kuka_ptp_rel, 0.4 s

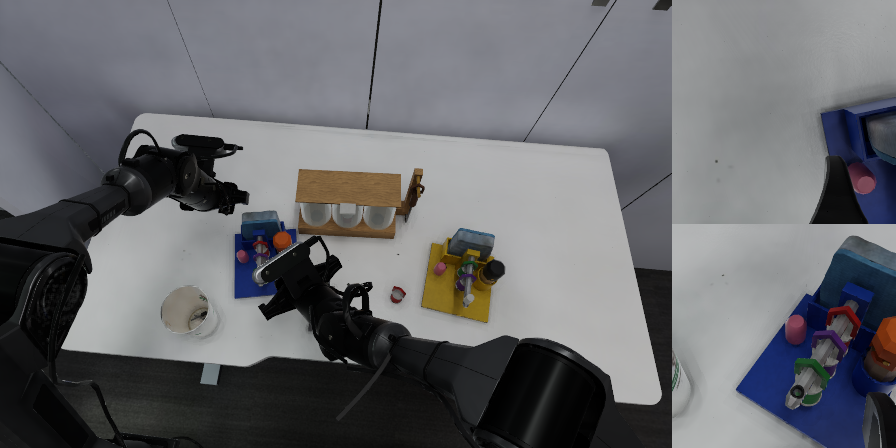R joints 61 126 -69 50 -18 -37, 307 133 175, 56 53 -64, 67 -74 -2, 12. L joints -4 112 -70 3 32 -6, 425 273 177, 29 -1 -96, -1 -100 1, 39. Camera 83 24 858, 42 4 -91, 9 -100 0

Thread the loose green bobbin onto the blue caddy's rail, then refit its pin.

R: PTP_REL {A1 0.26, A2 5.28, A3 -8.42, A4 2.53, A5 3.48, A6 -5.01}
R: GRIP(5.1)
L: PTP_REL {A1 0.74, A2 0.44, A3 -0.92, A4 -0.33, A5 0.06, A6 1.65}
L: GRIP(39.1)
